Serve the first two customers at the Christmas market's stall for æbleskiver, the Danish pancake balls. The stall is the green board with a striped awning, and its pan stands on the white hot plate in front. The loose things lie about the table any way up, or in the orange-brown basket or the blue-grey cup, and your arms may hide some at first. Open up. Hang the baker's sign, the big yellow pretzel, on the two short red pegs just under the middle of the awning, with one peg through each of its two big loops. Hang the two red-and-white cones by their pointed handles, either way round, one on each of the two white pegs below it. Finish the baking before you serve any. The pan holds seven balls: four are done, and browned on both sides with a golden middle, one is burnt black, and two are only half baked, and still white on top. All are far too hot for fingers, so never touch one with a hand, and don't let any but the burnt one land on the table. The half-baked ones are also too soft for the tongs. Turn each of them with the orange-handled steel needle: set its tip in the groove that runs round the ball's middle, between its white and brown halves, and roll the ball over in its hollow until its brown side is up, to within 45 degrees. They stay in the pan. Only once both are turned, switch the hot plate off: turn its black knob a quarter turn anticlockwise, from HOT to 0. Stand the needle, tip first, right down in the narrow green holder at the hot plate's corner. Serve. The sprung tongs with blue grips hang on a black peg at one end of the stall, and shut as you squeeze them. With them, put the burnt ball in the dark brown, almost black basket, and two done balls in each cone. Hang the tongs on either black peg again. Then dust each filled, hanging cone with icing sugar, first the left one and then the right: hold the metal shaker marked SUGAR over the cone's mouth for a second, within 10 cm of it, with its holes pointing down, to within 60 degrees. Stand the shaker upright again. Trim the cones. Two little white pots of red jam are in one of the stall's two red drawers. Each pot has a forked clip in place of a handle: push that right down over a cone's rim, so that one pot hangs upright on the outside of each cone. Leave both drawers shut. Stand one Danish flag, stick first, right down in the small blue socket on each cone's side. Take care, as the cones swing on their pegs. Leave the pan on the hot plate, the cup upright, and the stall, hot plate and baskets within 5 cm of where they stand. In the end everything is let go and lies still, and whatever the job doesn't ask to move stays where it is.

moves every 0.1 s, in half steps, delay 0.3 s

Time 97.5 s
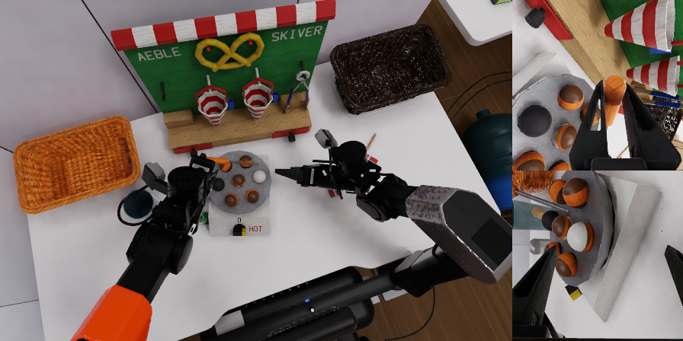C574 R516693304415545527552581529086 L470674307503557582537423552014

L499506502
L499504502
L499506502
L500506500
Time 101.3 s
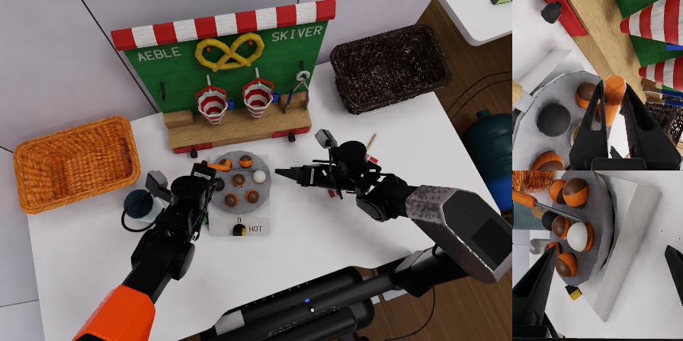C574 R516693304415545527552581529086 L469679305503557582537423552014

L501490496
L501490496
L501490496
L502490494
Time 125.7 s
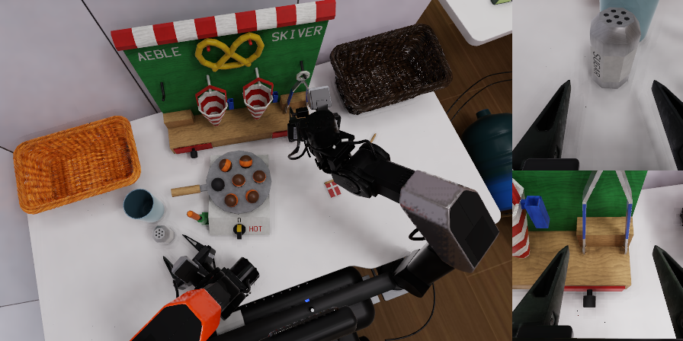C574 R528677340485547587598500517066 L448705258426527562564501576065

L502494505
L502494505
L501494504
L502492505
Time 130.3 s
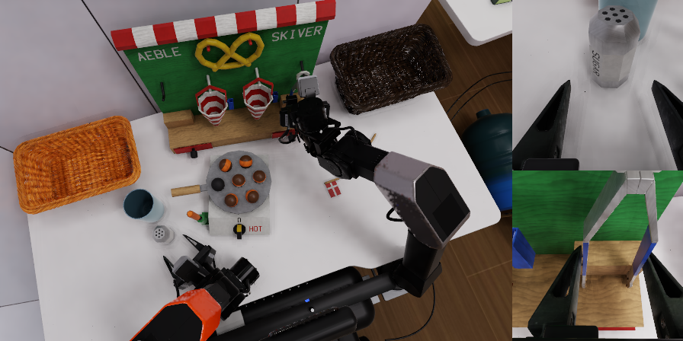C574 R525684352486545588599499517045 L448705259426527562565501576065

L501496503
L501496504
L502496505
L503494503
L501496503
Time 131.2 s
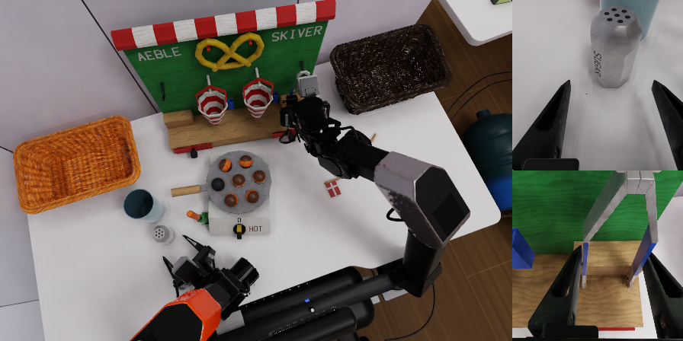C574 R525684352486545588599499517045 L448705258426527562565501576065

L501496503
L501494503
L501494503
L501496503
L501496503
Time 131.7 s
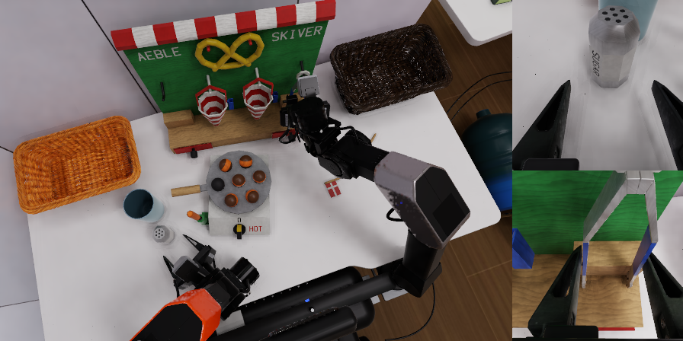C574 R525684352486545588599499517045 L448705259426527562565501576065

L501496503
L501496503
L501494503
L501494504
L501496504
L501496503
L501494503
L501494503
R501492496 L501496503
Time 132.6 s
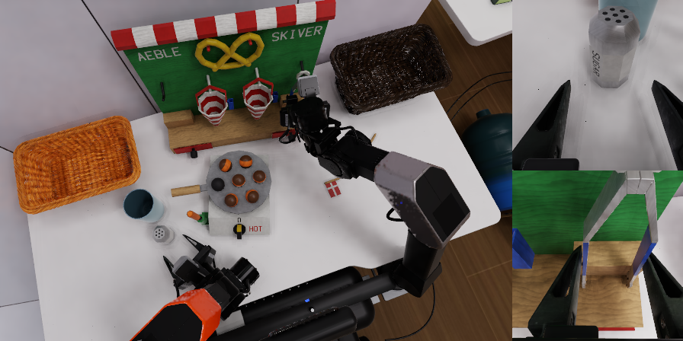C574 R525684352486545588599499517045 L448705259426527562565501576065

R502486494 L501496503
R502478482 L501496503
R501472473 L501496503
R506472449 L501496503
R509474429 L501496504
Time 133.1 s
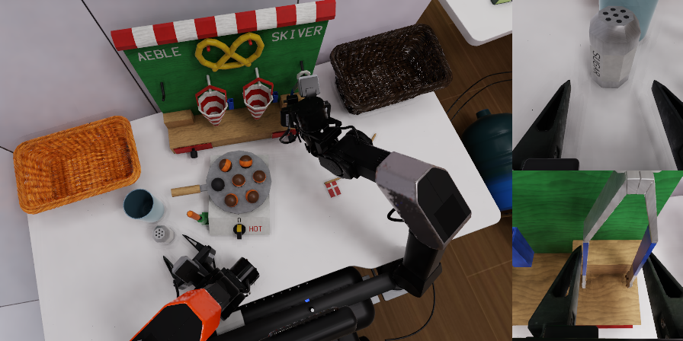C574 R526684352486546588599498517045 L448705259426527562565501576065

R485468414499492497500 L501496504
R460460407498488495500 L501494503
R426454411498482495500 L501494503
R406454419498476493500 L501496503
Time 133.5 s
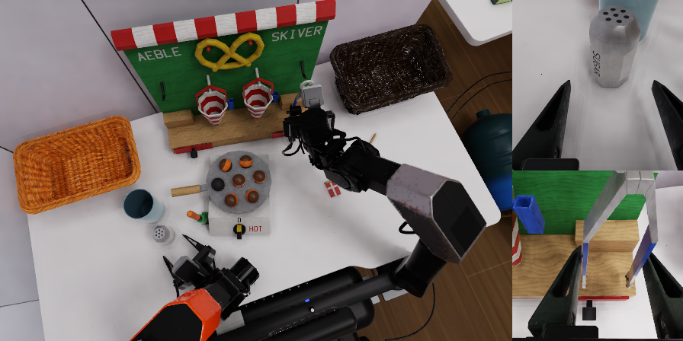C574 R527681342486547587598497517045 L448705259426527562565501576065

R393462427501474498500 L501496503
R388476427500474500500 L501496503
R387492429499474502500 L501496503
R385498430501474504500 L501496503
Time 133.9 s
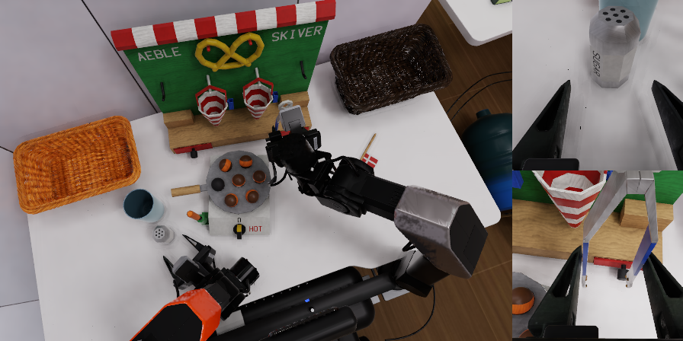C574 R512671325477548584595493530045 L448705259426527562565501576065

R386510427502470507500 L501496503
R386518422501468509500 L501496503
R411524436501474509500 L501496503
R433524450504478508500 L501496503
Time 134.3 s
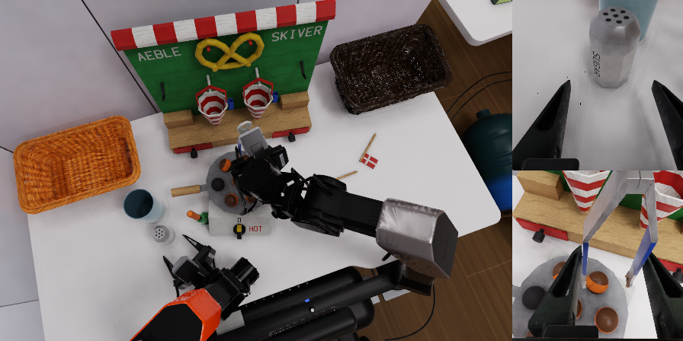C574 R491667311460546579588496547045 L448705259426527562565501576065

R467520473501488503500
R491512490
R499502497
hold
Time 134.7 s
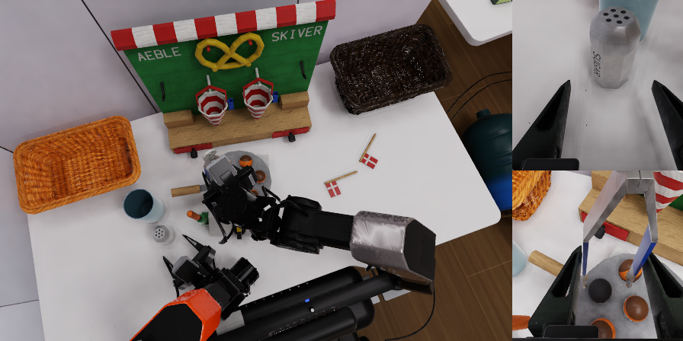C574 R475670299444542572579500562045 L448705259426527562565501576065

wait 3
R500518494505500498500
R500534489510500497500
R501544492506500496500
R501542496
R501534503
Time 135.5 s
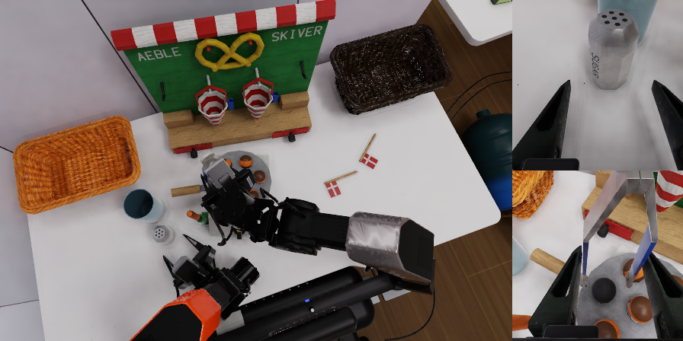C574 R474672299444541572579499562045 L448704259426526562565501576065

R502528501
R500522500
R499516502
R499510502
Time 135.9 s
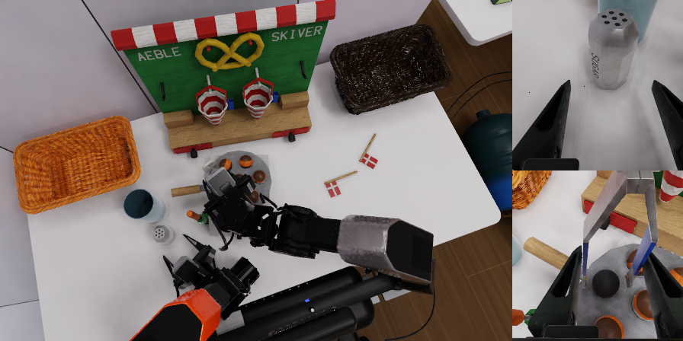C574 R474677298444540572578497562045 L448704259426526562565501576065

R501506503
R502504501500500500484
R502502501500500500484
R501502503501500498491
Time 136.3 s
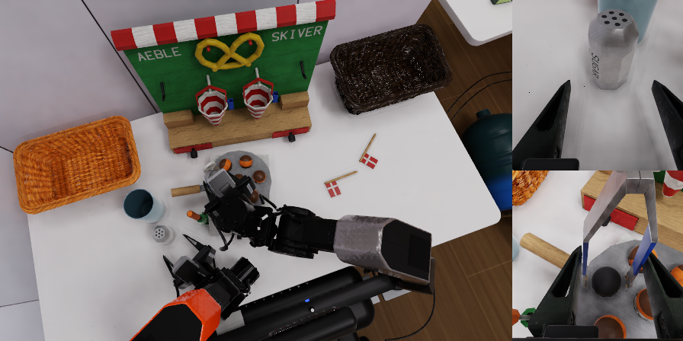C574 R474680298444540572578497562045 L448704259426526562565501576065

R501502503501502498491
R501500503501502498491
R500496500
R500482500
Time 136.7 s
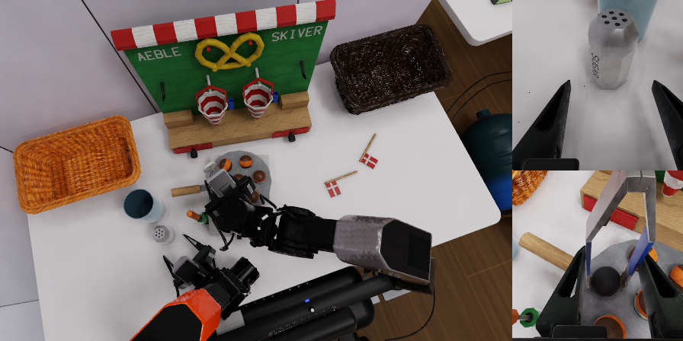C574 R474680298444540573578497562039 L448704259426526562565501576065

R500470500
R499478502
R499488502
hold
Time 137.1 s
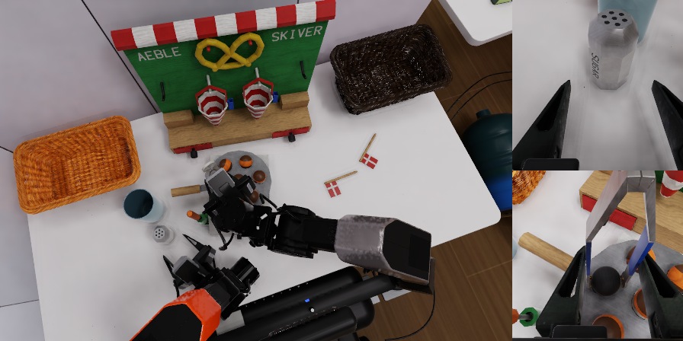C574 R474679298445541573578496562039 L448704259426526562565501576065

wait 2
R514466509500502500490
R525434520500506500490
R557420548501516504490
R585426571500524506490
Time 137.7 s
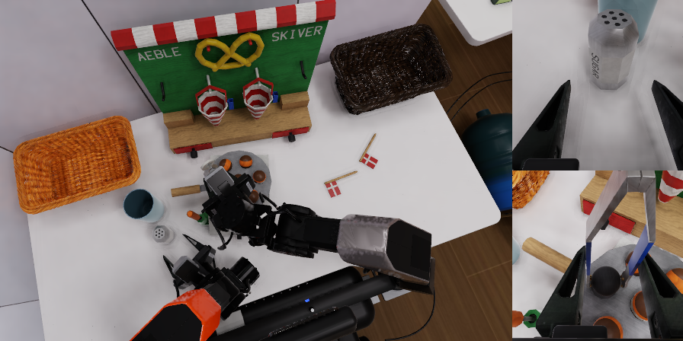C574 R474677298445542573578495562038 L448704259426526562565501576065

R604442583501528504490
R605444579501528504490
R607450575501528503490
R607454575501528503490
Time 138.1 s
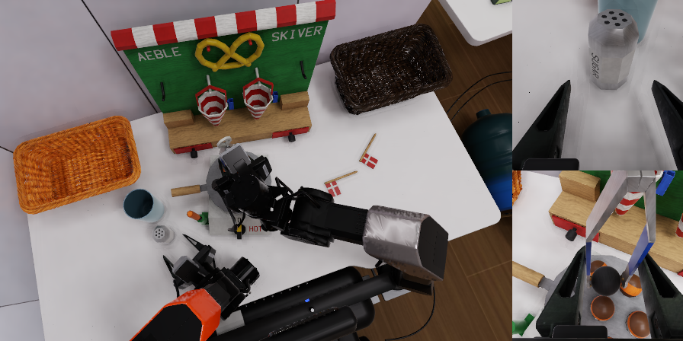C574 R486666308454542578585495553038 L448704259426526562565501576065

R609460576501528503490
R609462574501528503490
R612468573501528503490
R610472572501528503490
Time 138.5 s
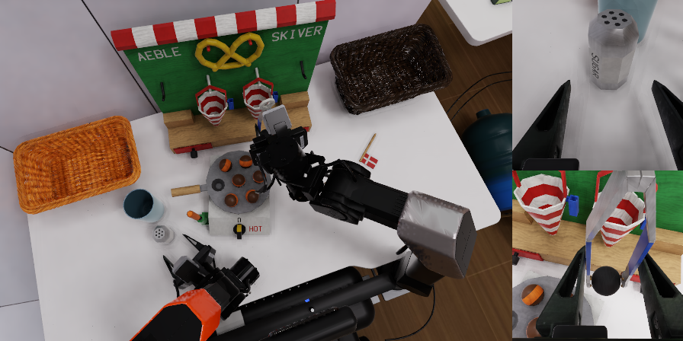C574 R504659322468542585593495538038 L448704259426526562565501576065

R612478573501528503490
R610482572500526500490
R610488572500528500490
R609492574502528501490
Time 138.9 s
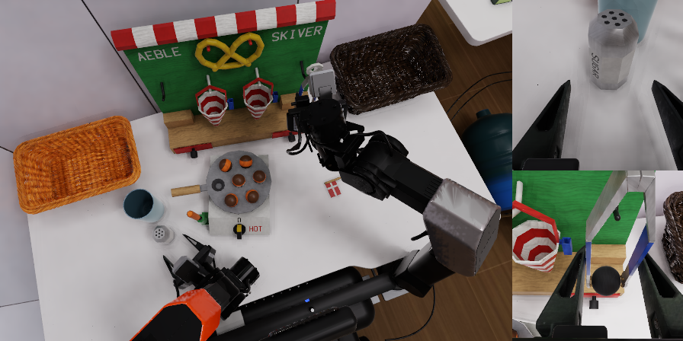C574 R529654339487541590599496515038 L448704259426526562565501576065

R607504575500528500490
R608510578500528500490
R603520580499526497490
R602526582499528497490
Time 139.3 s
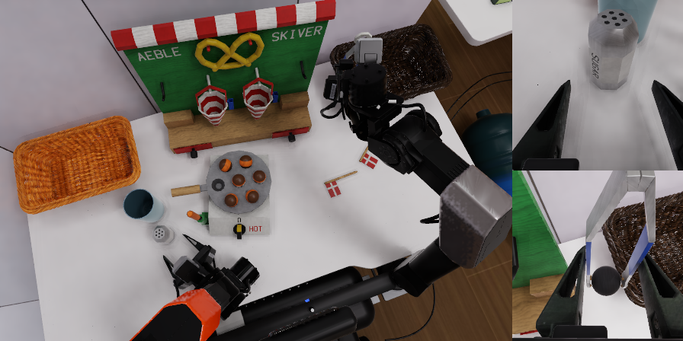C574 R548651351503541591600497499038 L448704259426526562565501576065

R599536585499528497490
R596546586499526497490
R575570574498520499490
R555590558496516499490
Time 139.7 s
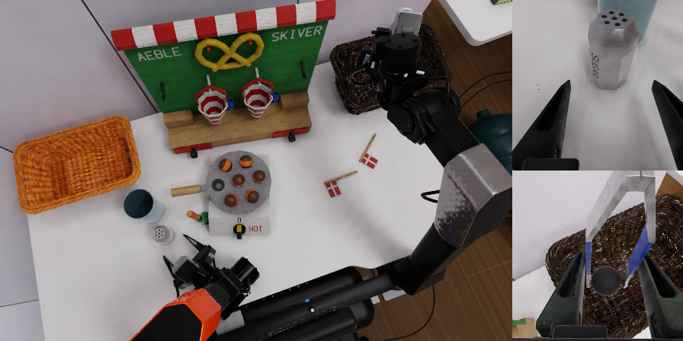C574 R573652368523539589597497476038 L448704259426526562565501576065

R528598534494508498490
R509596516
R501592503
R501584498
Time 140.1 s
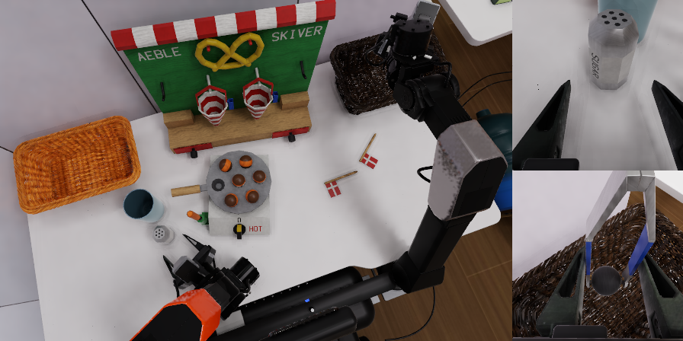C574 R587663381535539585593497463038 L448704259426526562565501576065

R501568498
R500556500
R500538500
R500528500
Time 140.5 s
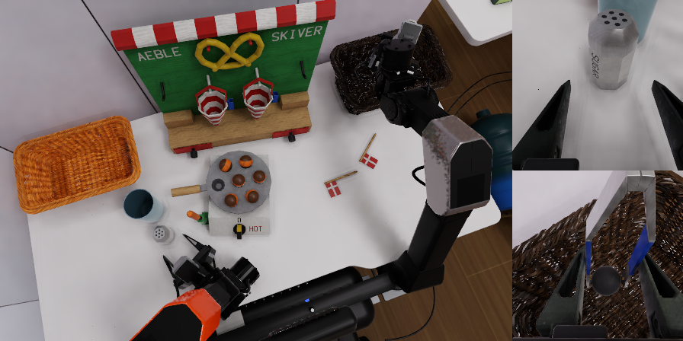C574 R588679382535539585593497463038 L448704259426526562565501576065

R500512500500500500514
R500504500500500500507
R500500500
R500498500
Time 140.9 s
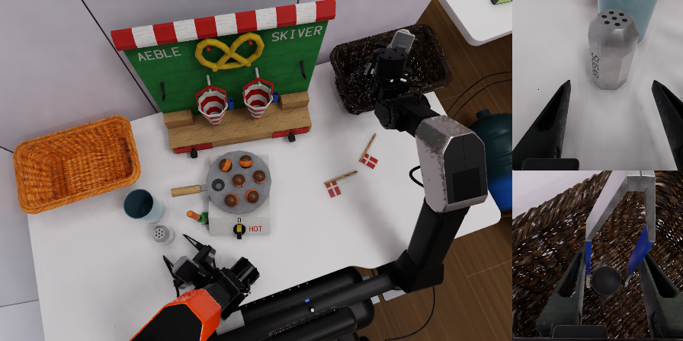C574 R588685382535540585593496463040 L448704259426526562565501576065

hold
R500496500
hold
hold
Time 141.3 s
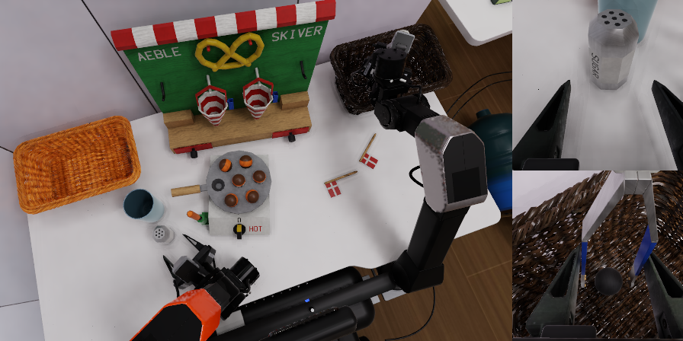C574 R588685382535540585593496463047 L448704259426526562565501576065

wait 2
R500464500
R500430500
R496392499
R492380497
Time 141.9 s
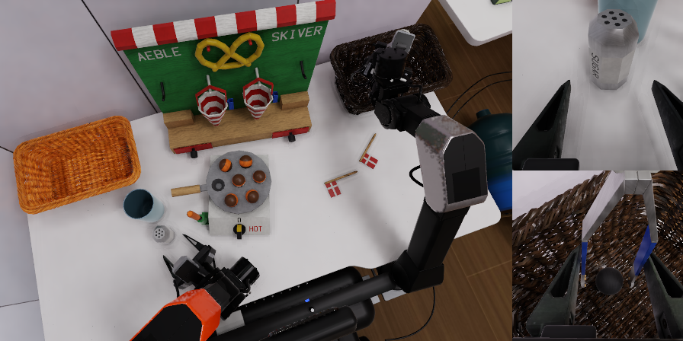C574 R588685382536541584593496463047 L448704259426526562565501576065

R458394474504488501500
R424414451503476503500
R400446425501468503500
R396462411502466501500
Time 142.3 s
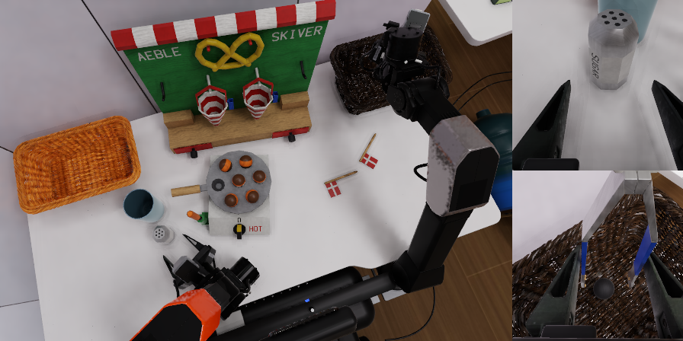C574 R587667381535541584593495464047 L448704259426526562565501576065

R396478400501462498500
R398484399501462498500
R400492402501460498500
R394498406501458498500
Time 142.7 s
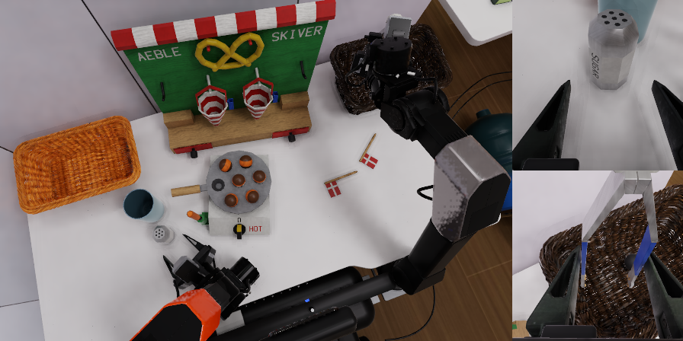C574 R567660367516542589599495485047 L448704259426526562565501576065

R390506415501458498500
R383512423501456498500
R380520433501456498500
R376524438499454497500
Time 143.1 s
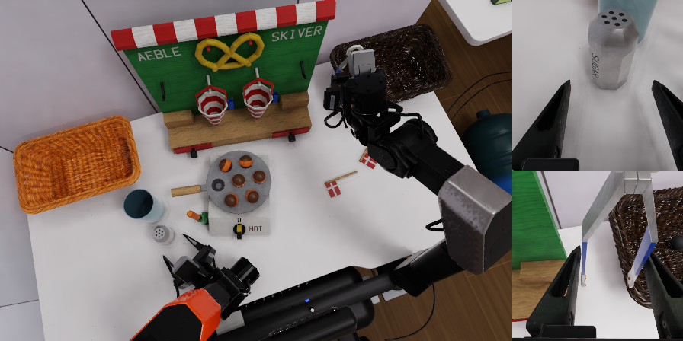C574 R545660349491543590599493513047 L448704259426526562565501576065

R373528441499456497500
R371532445498456499500
R369534439497454501500
R373532439499456502500
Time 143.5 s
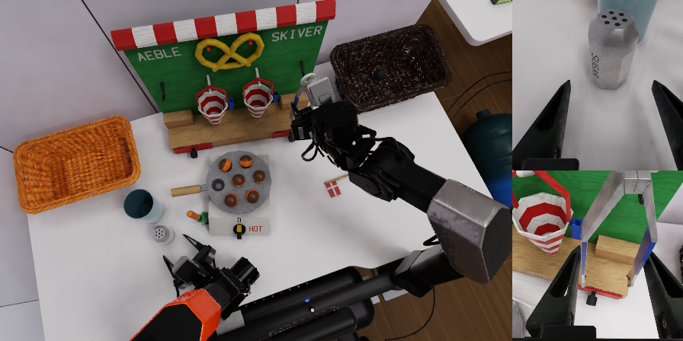C574 R525661337467542584592493540047 L448704259426526562565501576065

R377532430499454502500
R379534424499454502500
R404530437499464502500
R429526451499474502500
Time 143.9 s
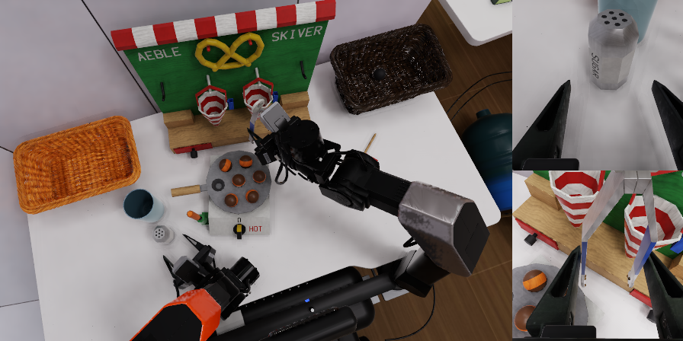C574 R497665322438541567572494569047 L448704259426526562565501576065

R462520476498486499500
R485512495
R496504501
hold
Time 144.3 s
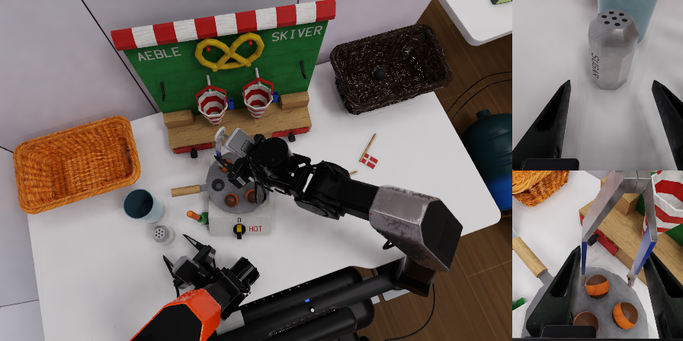C574 R480669311424540552555496584047 L448704259426526562565501576065

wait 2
R501522496
R504542495498502499500
R504550495
R503542499
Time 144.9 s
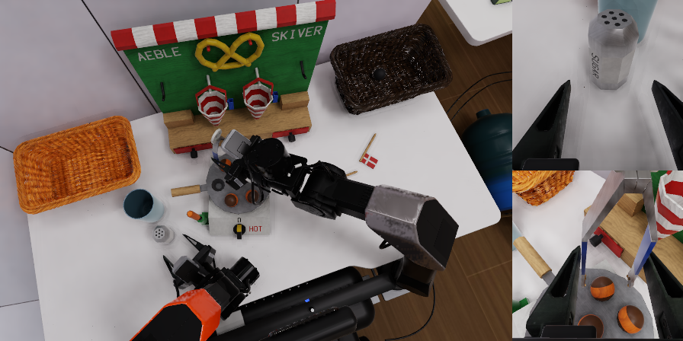C574 R478670310423540550553496585047 L448704259426526562565501576065

R502534501
R501530503
R499520502
R501514503
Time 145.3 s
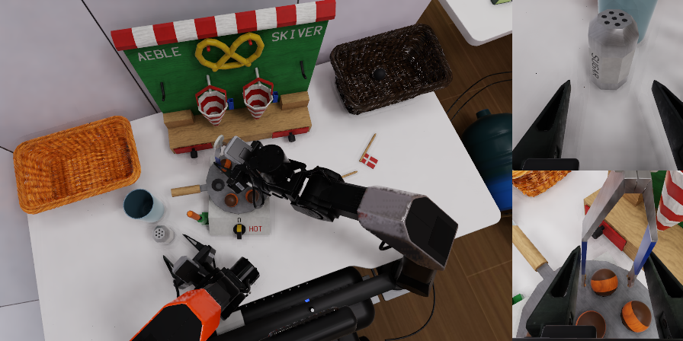C574 R479677309423540550553496585047 L448704259426526562565501576065

R501508503
R502506501
R502504501497502501483
R502502501497502501483
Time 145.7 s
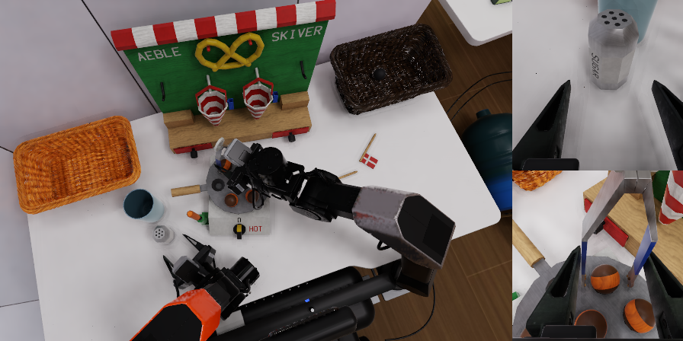C574 R479680310423540550553496585047 L448704259426526562565501576065

R501500503500502500490
R499500502500500500491
R500498500500500500491
R502494501500502500491
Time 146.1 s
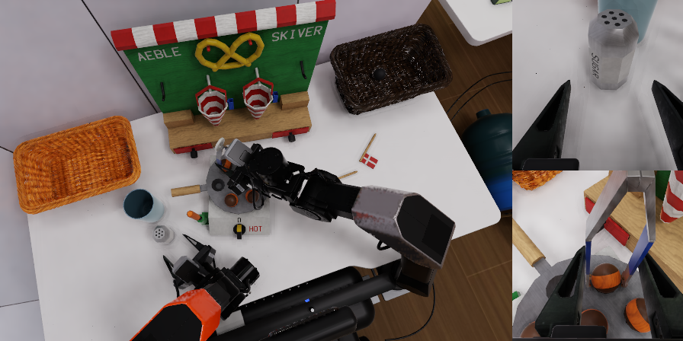C574 R479681309423541549553497585039 L448704259426526562565501576065

R501482503
R500470500
R500476500
R500482500
R500494500
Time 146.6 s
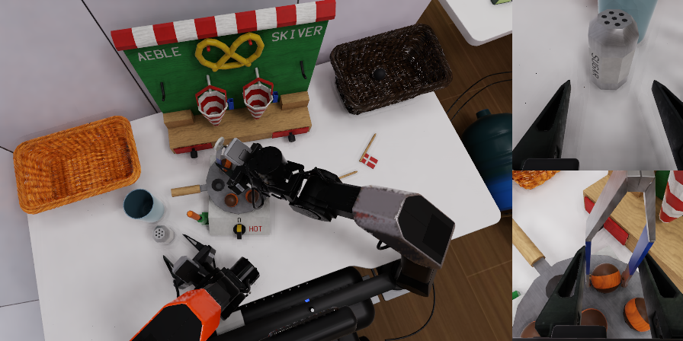C574 R479680310424542549553497585039 L448704259426526562565501576065

R500496500
R501498503
R501498503
hold
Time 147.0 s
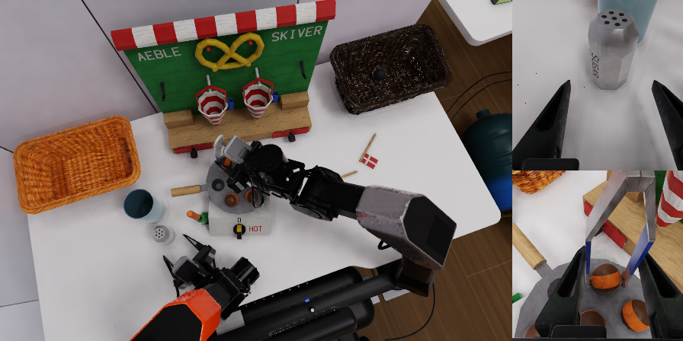C574 R479677310424541550553497585039 L448704259426526562565501576065

R500464506503506499490
R499432515507514498490
R497406531519530505490
R498406540530544507490
R498416540531546514490
R495426537529542521490
R493452531526540527490
